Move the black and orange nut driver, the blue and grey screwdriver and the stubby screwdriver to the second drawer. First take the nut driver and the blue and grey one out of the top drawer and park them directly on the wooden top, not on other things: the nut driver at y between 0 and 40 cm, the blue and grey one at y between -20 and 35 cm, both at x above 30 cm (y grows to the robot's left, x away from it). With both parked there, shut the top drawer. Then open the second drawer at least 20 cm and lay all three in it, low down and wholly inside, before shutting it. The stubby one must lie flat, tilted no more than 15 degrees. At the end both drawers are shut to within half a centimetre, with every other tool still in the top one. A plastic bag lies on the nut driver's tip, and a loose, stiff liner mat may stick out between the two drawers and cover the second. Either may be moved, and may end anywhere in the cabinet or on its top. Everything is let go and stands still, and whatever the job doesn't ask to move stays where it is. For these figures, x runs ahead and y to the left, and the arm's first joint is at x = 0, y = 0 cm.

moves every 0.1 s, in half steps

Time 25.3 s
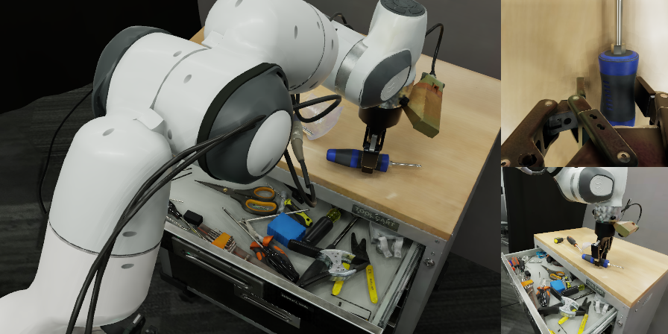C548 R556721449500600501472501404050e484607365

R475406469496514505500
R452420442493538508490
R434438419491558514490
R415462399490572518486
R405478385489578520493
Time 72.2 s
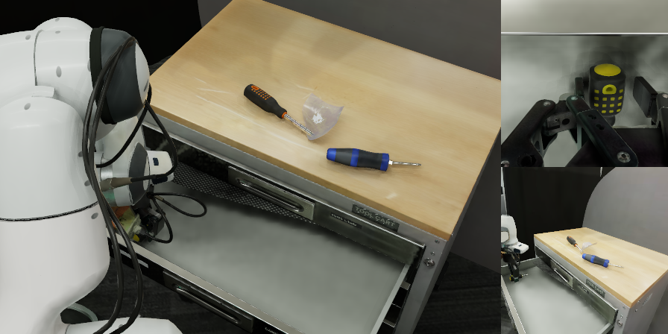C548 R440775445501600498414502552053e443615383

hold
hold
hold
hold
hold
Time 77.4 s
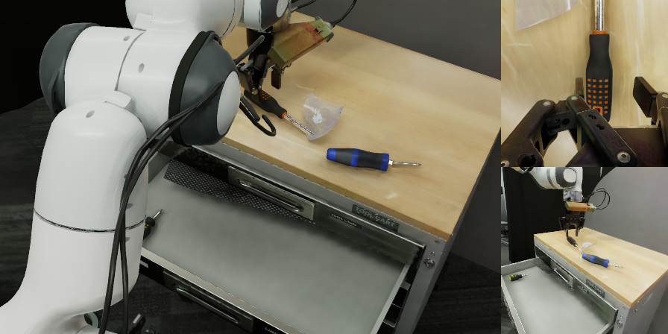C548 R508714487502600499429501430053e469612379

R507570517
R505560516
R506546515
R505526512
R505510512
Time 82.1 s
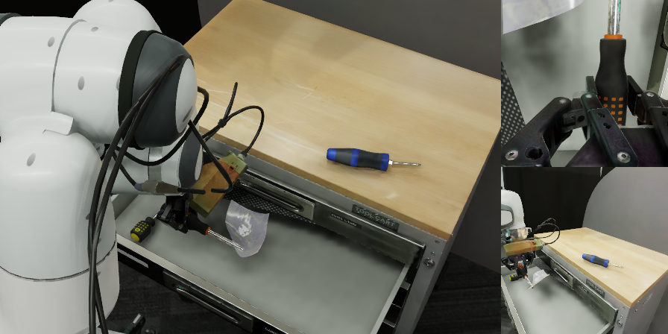C548 R468752432502600501449502414032e459596361

R504618495
R510600503
R513574511
R514556515
R514538515
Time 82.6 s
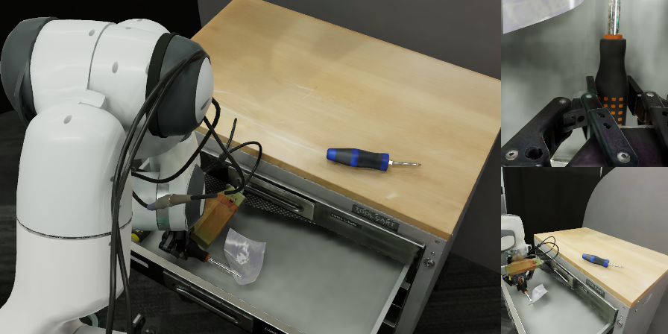C548 R467770431501600501449501414032e462608376

R515526513
R515518511
R516514509499504496490
R515506507499504496490
R515500507499504496490
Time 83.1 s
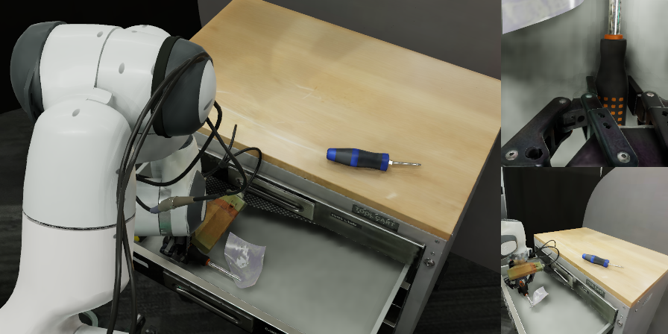C548 R467774431501600501449501414032e462611379

R515500505499504496516
R515500505499504496516
R515500505499504496516
R515498505499504496508
R516496503499504496500
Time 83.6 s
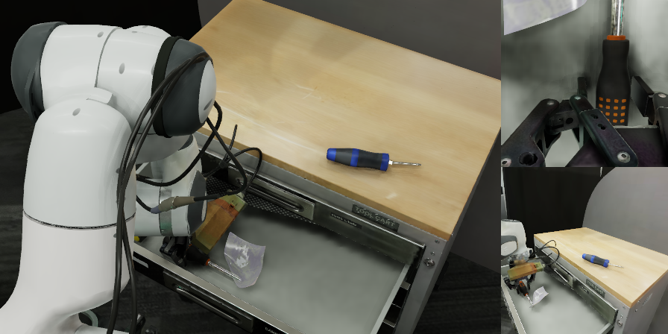C548 R467775432501600501449501414048e462612380

R512496502
R510496501
R508496501
R508496501
R508496501
R508496501
R506496500
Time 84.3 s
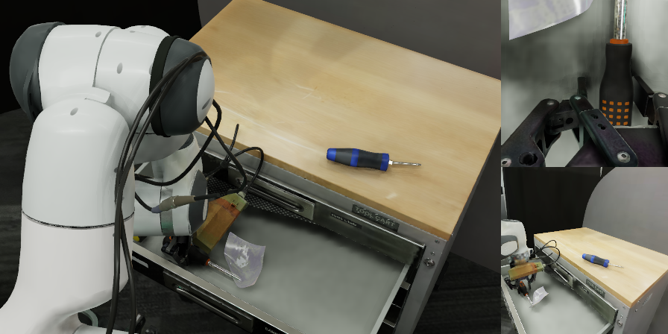C548 R468775432502600501448502414048e462612380

R504496499
R503496499
hold
hold
hold
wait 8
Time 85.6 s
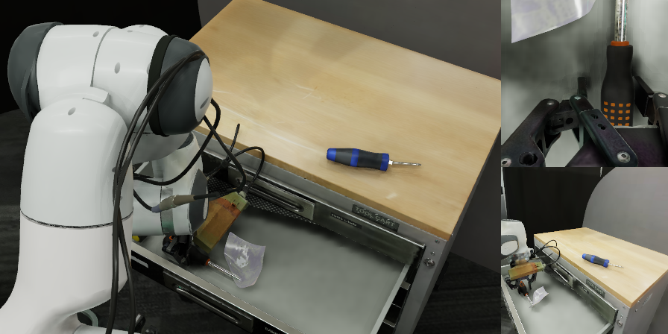C548 R469775432503600501448502415048e461611380

hold
hold
hold
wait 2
R498472499
R500442500
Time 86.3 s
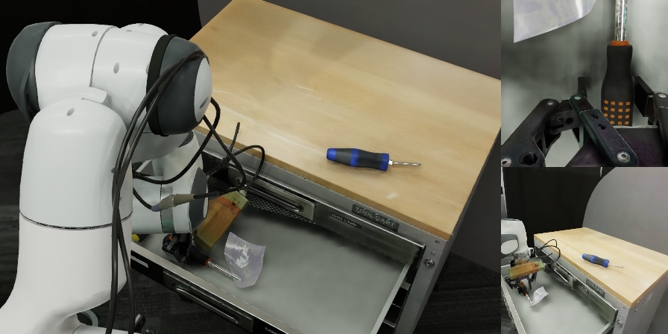C548 R469774432503600500448502415048e461611379

R508402501
R517372499502496501500
R540348498502492501500
R561336495501488503500
R573332494501486503500
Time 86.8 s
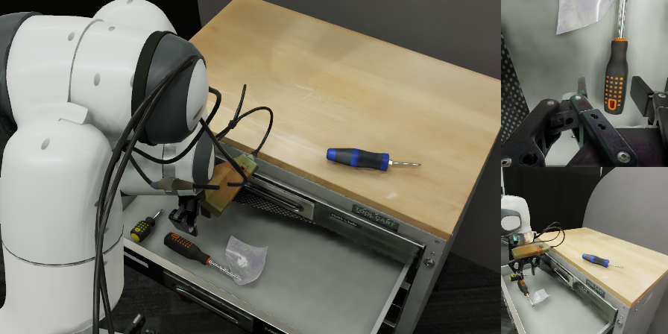C548 R474754435504600500450502413048e462599365

R573334494501486503500
R570338498501486504500
R566342505503486505500
R577354515503484505504
R592366522503484505500
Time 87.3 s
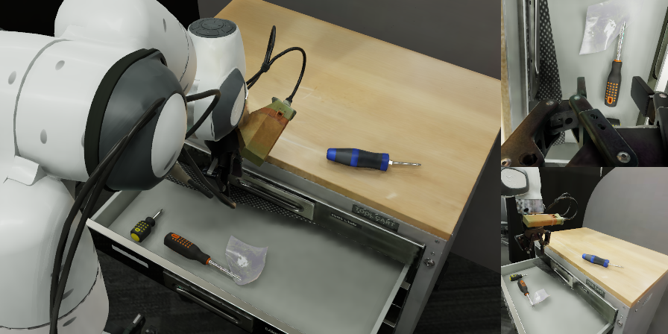C548 R490722435505600500457502410049e459588343

R618400530502482507500
R639432537502480507500
R656472545501480509500
R665502550501480509500
R669526557501480509500
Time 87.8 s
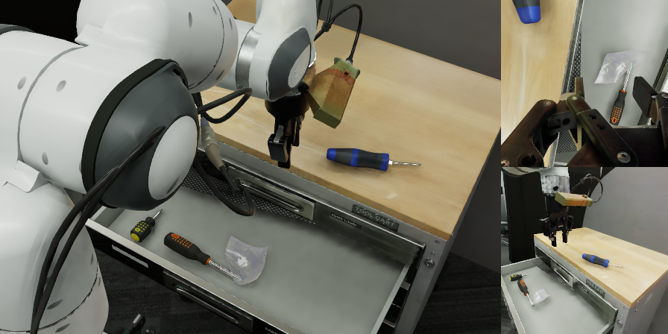C548 R516705437506600501467503406052e462588341

R671538564501480509500
R664540566501480509500
R659538567501482509500
R627534562503484509500
R601532558504488508500
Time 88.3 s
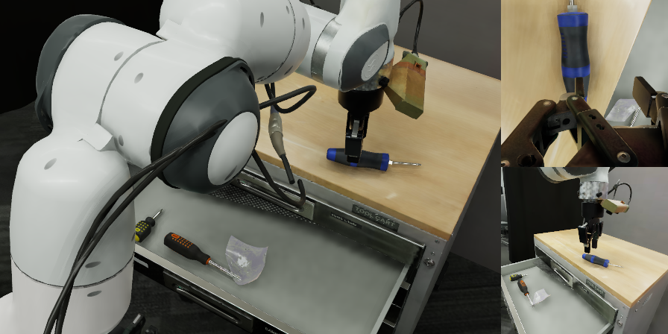C548 R548707442505600500476501403052e476596354

R560528549504490508500
R529526541504492508500
R510522535504494508500
R501520528506496508500
R500520525506496508500
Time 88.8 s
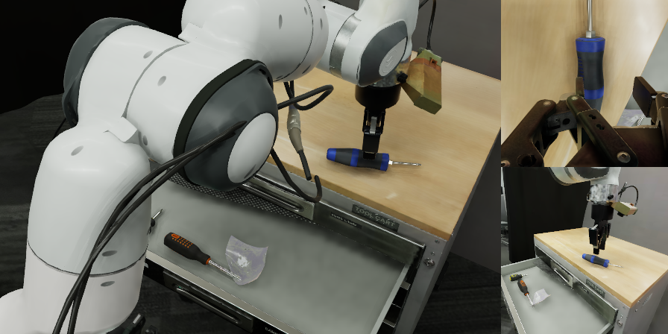C548 R554708445505600499479500402052e480600358

R498520525506496506500
R499520523506496506500
R499522523506496506500
R499522523506496506500
R499522523506496506500
R499522523506498506500
R499522523506498506500
R501520521504498506500
R503516522505498504500
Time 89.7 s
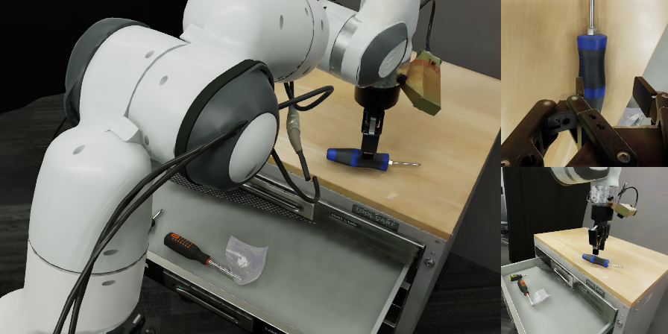C548 R553709445504600500479500402052e480600359

R504514520505498504500
R504514520505498504500
R502514520505498504500
R503514518505498504500
R503514518505498504500
R503514518505498504500
R503514518505498504500
R503514518505498504500
R503514516
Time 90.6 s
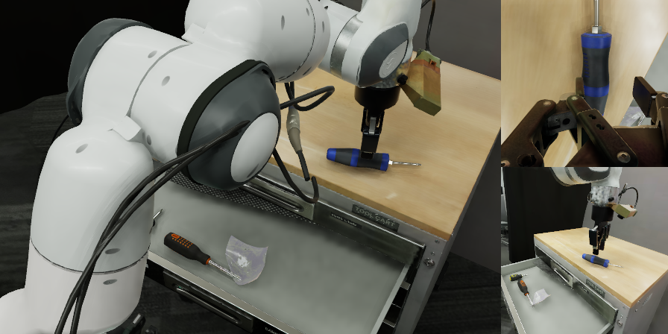C548 R553709447502600501480501402052e480601359

R505510512
R506506508
R504502508
R504500506
R503500505
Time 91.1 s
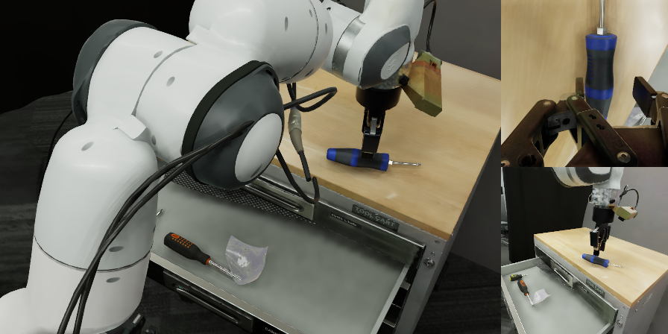C548 R554710447502600501480501402052e481602360

R501502504
R501502504
R501502503
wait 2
R503526509
R506552515501502498500
R505566512
R503572509
R504558508
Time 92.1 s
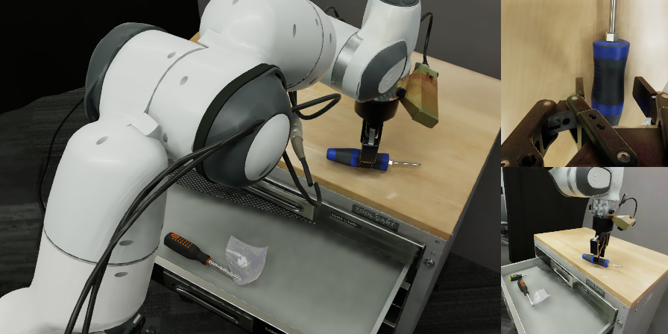C548 R554718449502600501480501402052e483605363

R503544505
R501522504
R501508504
hold
R499498502
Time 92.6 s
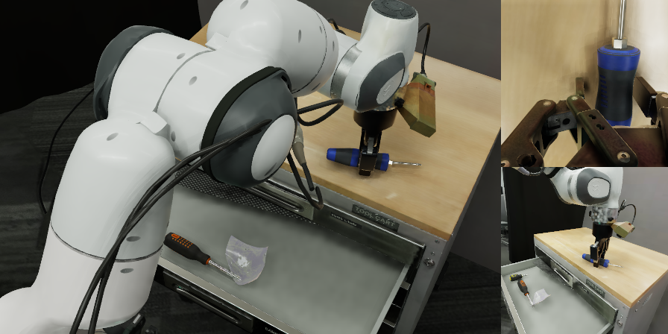C548 R554723449502600501480501402052e485607365

R499498502503502499460
R499498502503502499460
R499498502502502501460
R497500501502502501462
R496500501500502500465
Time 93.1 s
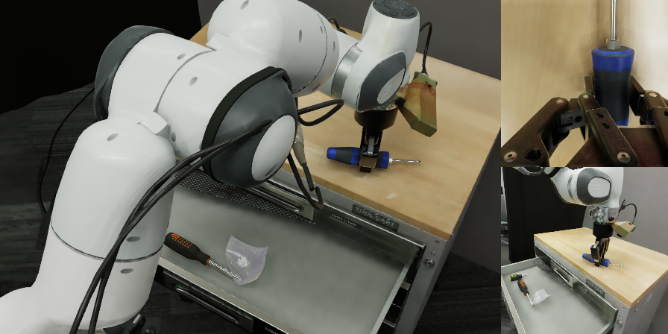C548 R555723449502600501480502402036e485607365

R496500501500502500465
R496500501500502500465
hold
hold
hold
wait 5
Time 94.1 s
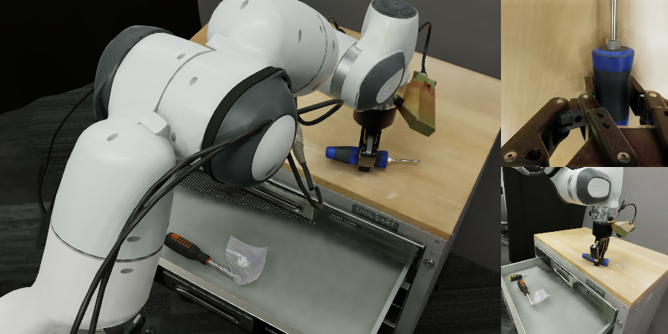C548 R554723450502600501479502402036e485607365

hold
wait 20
R499474496
R500448494
R488426473501504498490
R474408450500508500490
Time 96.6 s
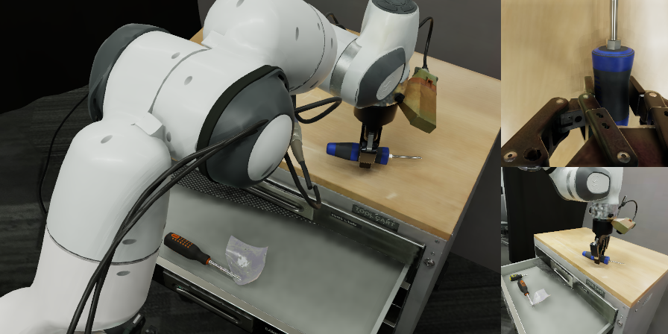C548 R554719449502600503478503403036e483604362

R451418406497516501490
R430430372497522501490
R416454351497526501490
R409470340498530499490
R416512351499528497490
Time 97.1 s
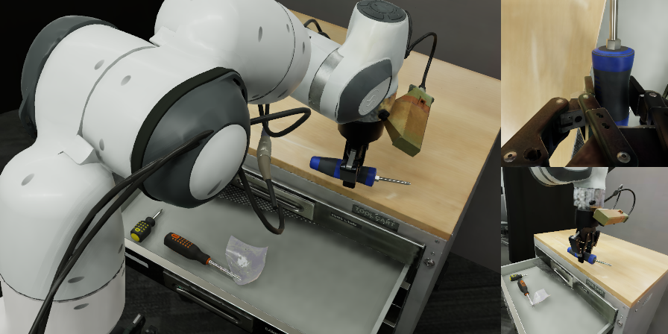C548 R544711430501600501465501406036e474593348

R424546366501526496490
R442590399501520496490
R461620426501516496490
R479638453501512496490
R495648471501512496490
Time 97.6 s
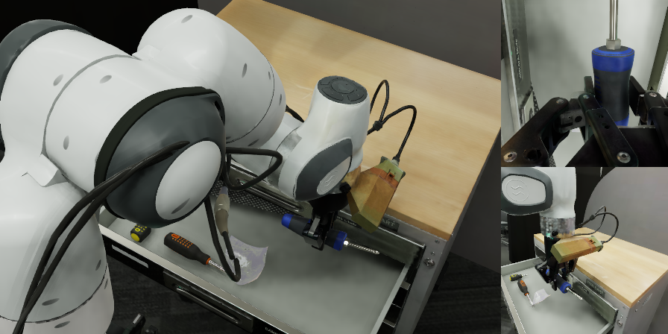C548 R531729409501600500453501412036e469589341

R504650487501512496490
R512650495501512498490
R515642505503508499490
R519636513503506499490
R520616521
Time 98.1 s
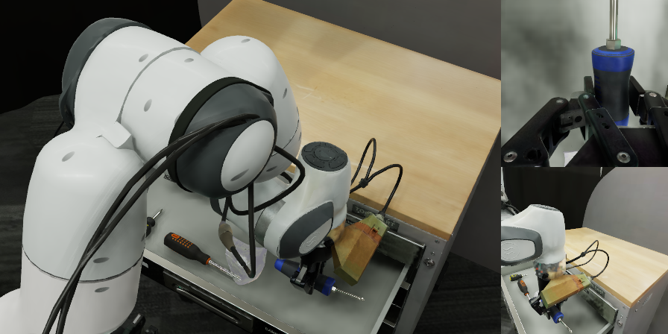C548 R528758402502600500448501414036e480599356

R523600526
R527576532
R529562533
R529546533
R527538532
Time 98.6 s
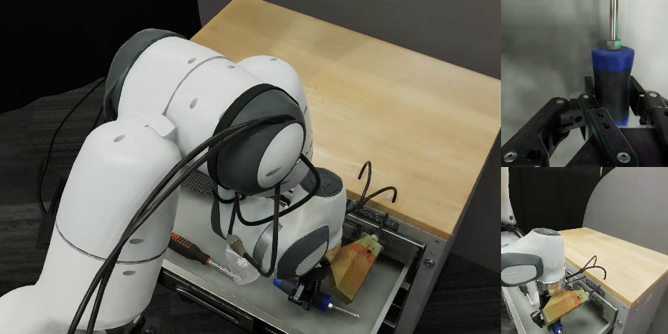C548 R528770402502600499448501415036e487608364

R526532530
R524530529
R522522528
R523516526
R521510526503500499515
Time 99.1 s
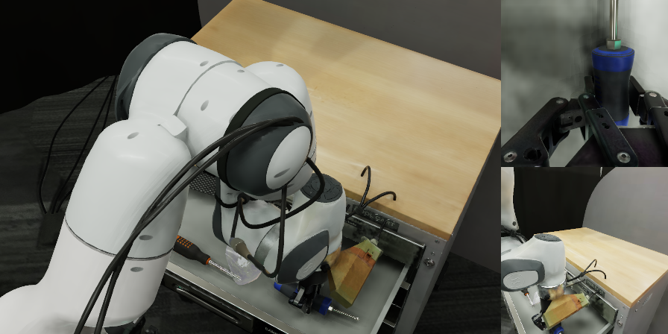C548 R528774403502600499448501415036e489611366

R521508526503500499515
R521506526504500499515
R521506526503500499508
R520508523
R520508523
R520508523
R520508523
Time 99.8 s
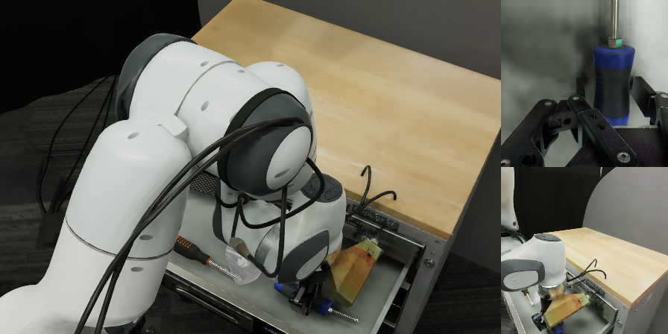C548 R529774403503600500448501415051e489611366

R520508523
R517508520
R510508514
R504506508
R499504502
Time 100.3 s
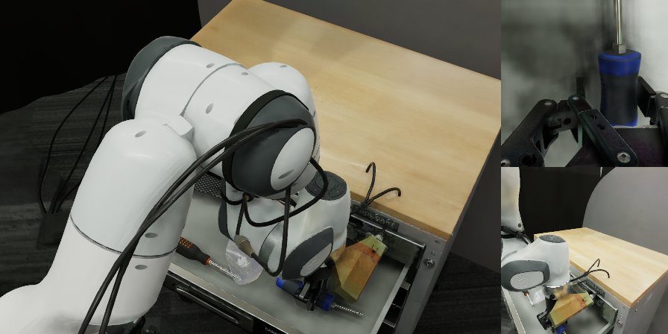C548 R531775406504600501447503415051e490613367

hold
R497498497
R495498496
R495498496
R495498496
R495498496
R495498496
R495498496
R495498496
R495498496
R495498496
R495498496
R497472497
R497444497
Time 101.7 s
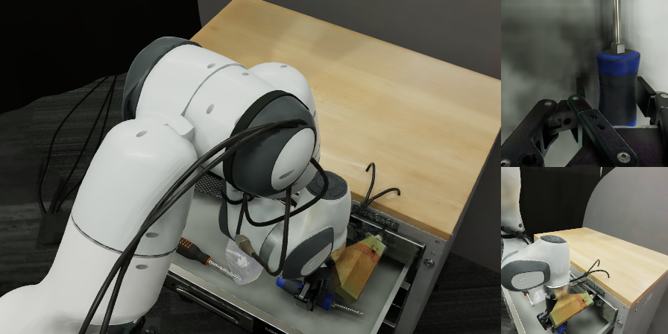C548 R531775406503600500448502415051e490612367

R496410499
R494382498
R463376492501514503494
R433382485501528504494
R391404479497548510489
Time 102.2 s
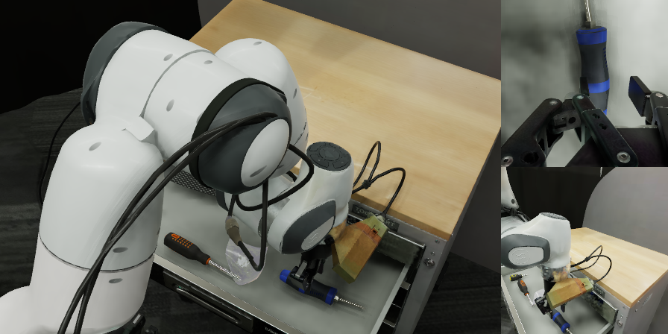C548 R526759408499600500442499419043e482602359

R360422477496562511493
R344434476496568513487
R342440476496572511492
R342442476496574511487
R345442479496576511493
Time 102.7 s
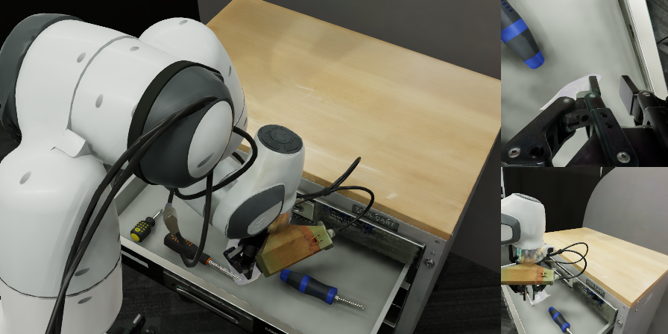C548 R497750406488599498414489450024e468593351

R347450486498578514489
R349458491498580514494
R355474501496580513489
R357488506496582513495
R361498514496582513491
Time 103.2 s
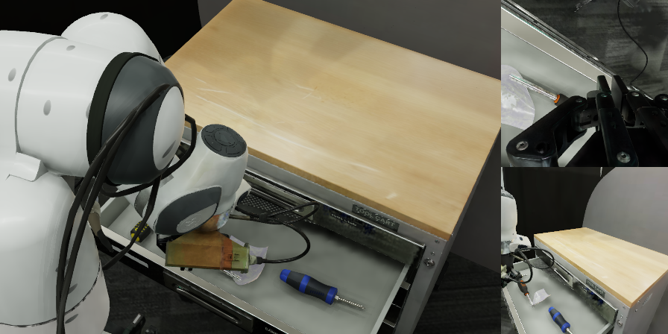C548 R469746407477597502403477491010e458588344

R368506518496584511500
R386512520495580509491
R401520518494576506500
R434536516497562503495
R459548516499548502500
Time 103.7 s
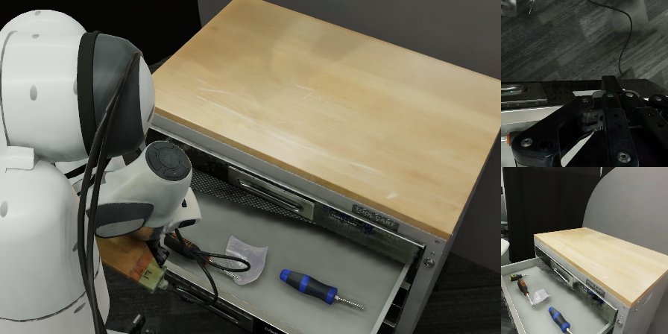C548 R441747410468594513414465537001e451589347

R486562518504534501500
R505572518506524500500
R522580518508516496500
R532584517508510494500
R544574519504506493500
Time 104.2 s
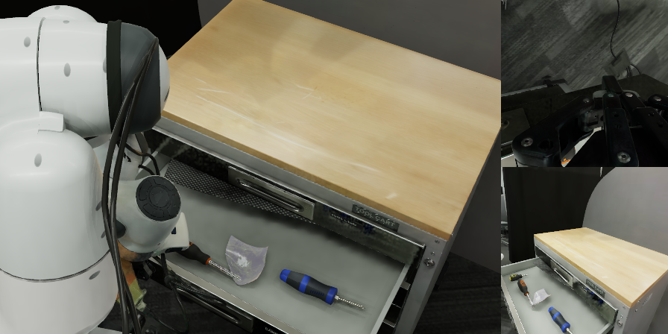C548 R435757413465590525423457547001e453595361

R548562522501504492500
R544546525498502493500
R541534528497502495500
R541526528497502495500
R546522528496500494500
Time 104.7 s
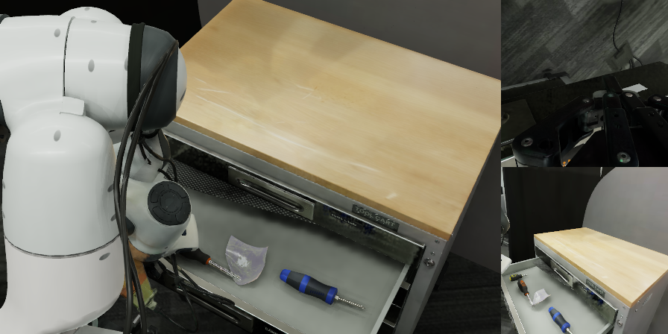C548 R439763419466590527423456547001e456601369

R555520537498502493500
R562518548500504494500
R576516569504508495500
R590514591508508496500
R600514606511512497500
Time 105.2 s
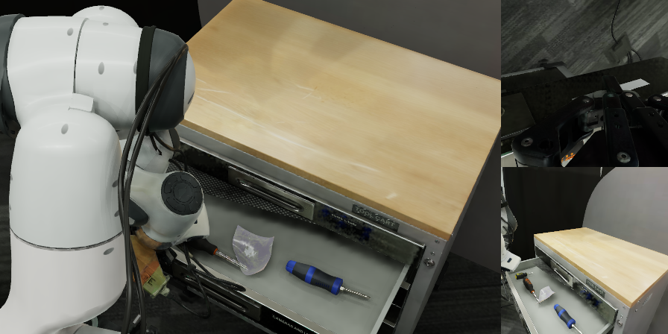C548 R444764429466589531423455545001e458603372

R604514614513514498500
R605512616523518499500
R603512616531520502500
R602512613537524504500
R603514611537524504500
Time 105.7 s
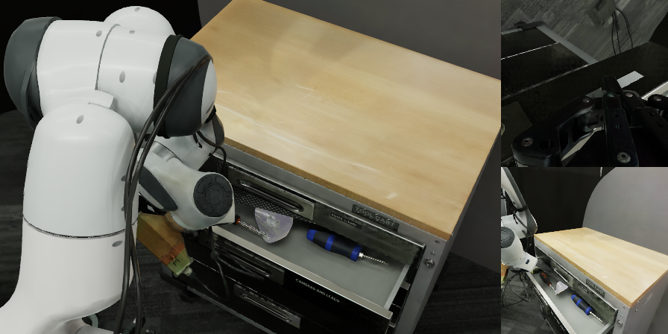C548 R455763449466579550430443543001e463609377

R595514601533522502500
R588514590529520501500
R578514572517516499500
R570516556508510496500
R563516546499506496500
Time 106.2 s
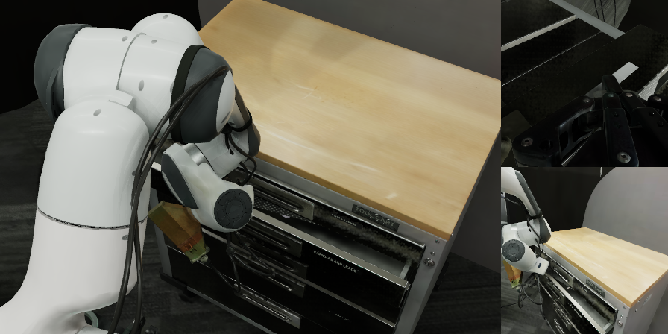C548 R464763463468569565436434539001e467614380

R560516543497504495500
R559514538495504496500
R556514535494504498500
R553516526492504498500
R549518518490504497500
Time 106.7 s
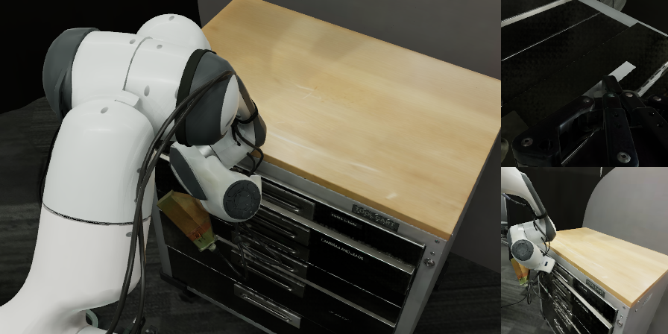C548 R468762471469567567436433537001e469617383

R548518514490504497500
R548518514491504495500
R548518514491504495500
R548518514489504494500
R548518514489504496500
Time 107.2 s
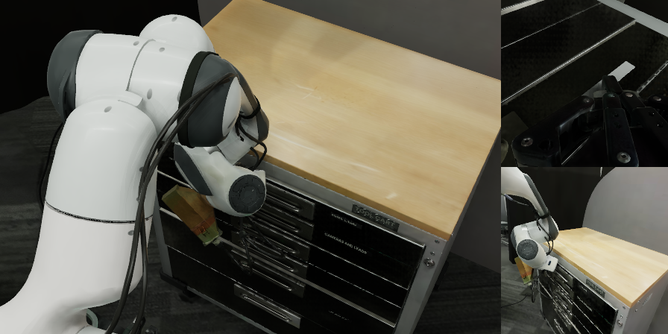C548 R470762475468567567436433537001e469618384

R550518514489504496500
R548516514491504495500
R548516514492504493500
R550516514494506494500
R550516514494506494500
R550516514494506494500
R550516514494506494500
R550516514494506494500
R550516514494506494500
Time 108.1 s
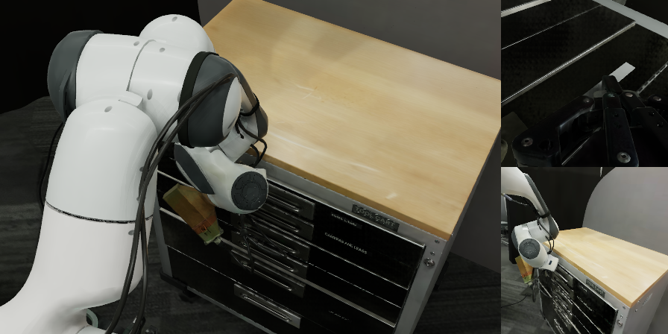C548 R470763475467567566436433537001e469618384

R536508493494506494514
R523502470494506494506
R508490444494506494511
R493478418492506493500
R485458398484500493518
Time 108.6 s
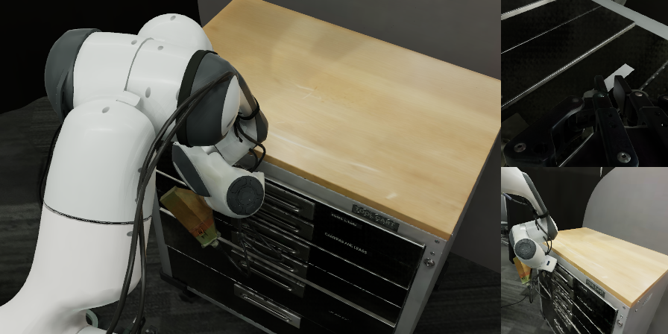C548 R469762472469568567436433538017e468616382

R477440389476496490512
R482422393468492488522
R485410396463490486514
R494406403461488485525
R501408408461490483516
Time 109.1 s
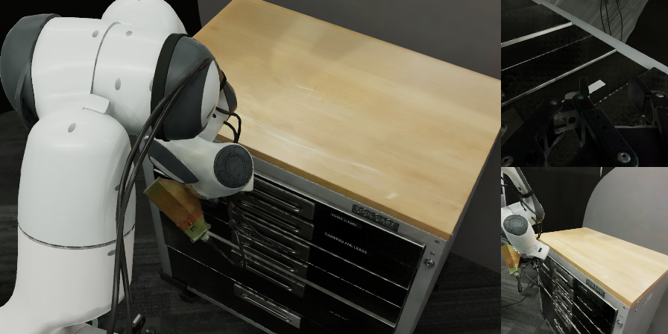C548 R463748460467578553430442542049e463603370

R506414411461492483519
R509422415464494482510
R512426420466496481520
R513426422470498482511
R515428427472498482519
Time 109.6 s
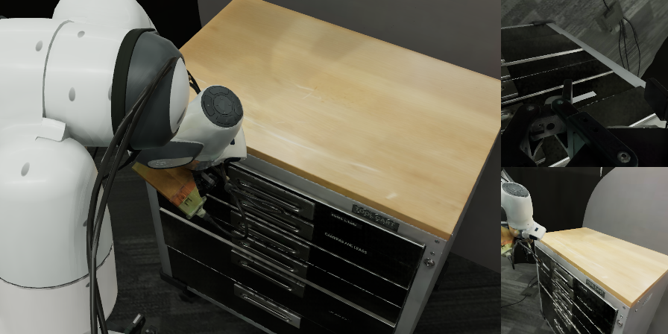C548 R461734450469589534423456546073e457593356

R514428433473498485510
R512436439477500488515
R512444445480500489506
R514464458488502492505
R514478469492504493500
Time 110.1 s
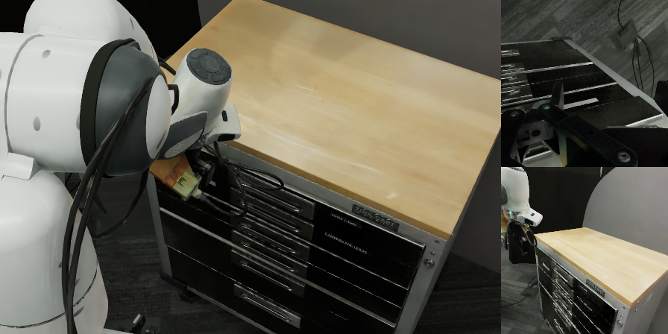C548 R460725444472593522419465547088e455588345

R514490475496504494500
R515496480496504494500
R516498484497504495500
R515496486497504495500
R517496487497504495500
R517496487497504495500
R517496487497504495500
R516496489497504495500
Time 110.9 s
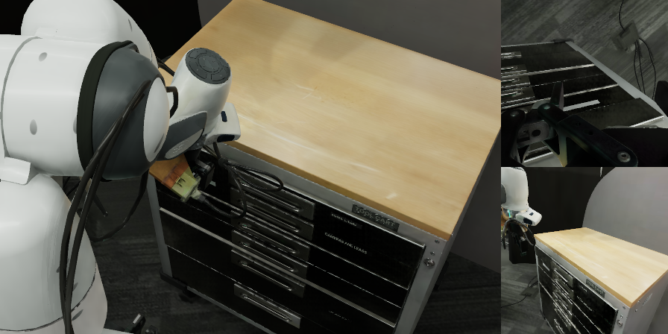C548 R460725442473594521419466548088e455588343

R516494489497504495500
R512494489
R509494490
R509494490
R509494490
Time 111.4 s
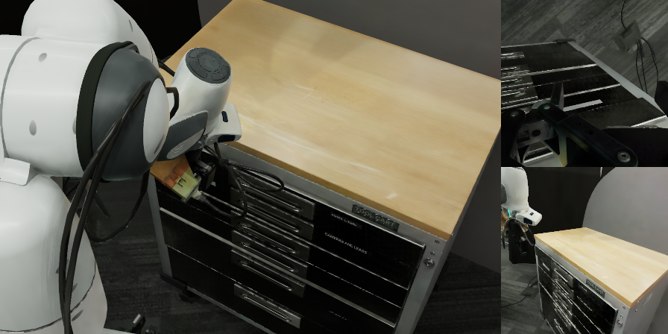C548 R461725442473594521419466549088e455588343

R509494490
R507494492
R504496495
hold
hold
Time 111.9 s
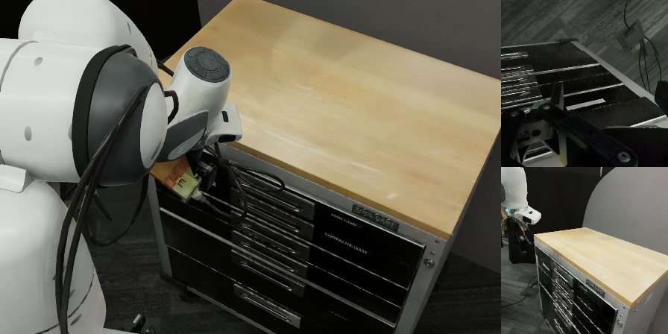C548 R462724441475594521419468549088e455587341

hold
R503502503
R503502503
R503502503
R501502504
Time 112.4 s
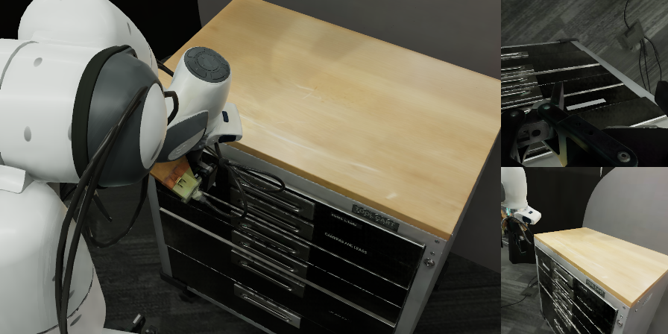C548 R462723441475595521419468549088e455587341

R501502504
R501502504
R501502504
R501502504
R501502504
